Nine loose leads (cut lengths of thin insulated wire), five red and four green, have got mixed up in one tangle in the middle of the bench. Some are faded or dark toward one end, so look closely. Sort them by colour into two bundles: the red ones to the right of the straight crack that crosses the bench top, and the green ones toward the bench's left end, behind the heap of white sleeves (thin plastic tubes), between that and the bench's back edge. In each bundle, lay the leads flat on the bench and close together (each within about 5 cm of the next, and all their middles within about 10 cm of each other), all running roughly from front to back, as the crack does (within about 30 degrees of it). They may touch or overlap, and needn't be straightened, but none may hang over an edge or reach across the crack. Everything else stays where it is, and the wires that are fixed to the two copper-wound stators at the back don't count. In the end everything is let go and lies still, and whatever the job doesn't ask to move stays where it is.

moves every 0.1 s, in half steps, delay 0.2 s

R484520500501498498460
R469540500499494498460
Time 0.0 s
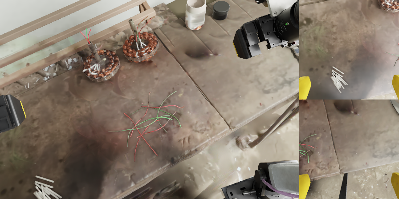C562 R552605338488590542595499530095 L409603296487588545595499531094

R442574499495476486460
R424586505497462479463
R415594511497442472471
R415598515496430468490
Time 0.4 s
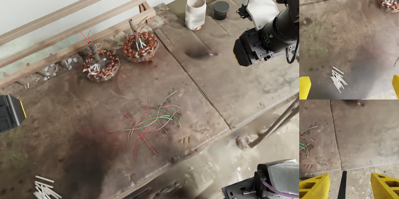C562 R546615336488593535592497538038 L409603296487588545595499531094

R416604522494420467500
R413612519490412466500
R411612516489408470500
R409612516486404474500
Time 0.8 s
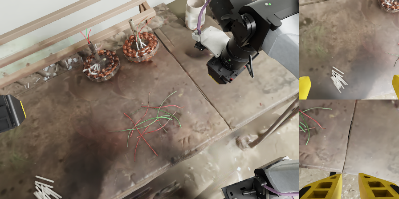C562 R531632335492597522571490570019 L409603296487588545595499531094

R408612511485402479500
R407614509482400483500
R405610506482410489500
R403604508485420496500
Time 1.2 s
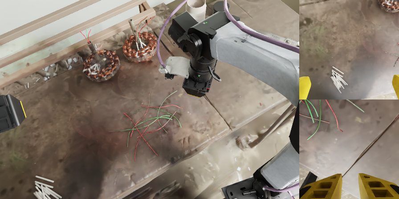C562 R517651336499600508529493595019 L409603296486588545595499531094

R415580509491444502500
R430560507497464505500
R453528504498480506500
R472510503498490506500
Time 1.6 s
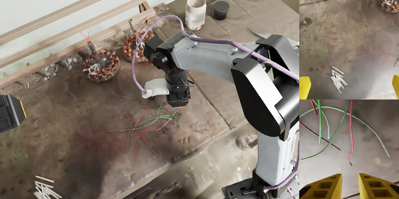C562 R505669336504600499493501600019 L409603296486588545595499531094

R483500502498494506500
R488500499497496503500
R491500496
R493500494
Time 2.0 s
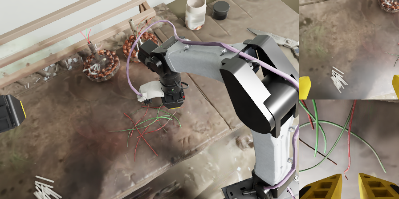C562 R501671337502600500487500599019 L409603296486588545595499531094

R493502494
R497504495
R499504496
R501502496
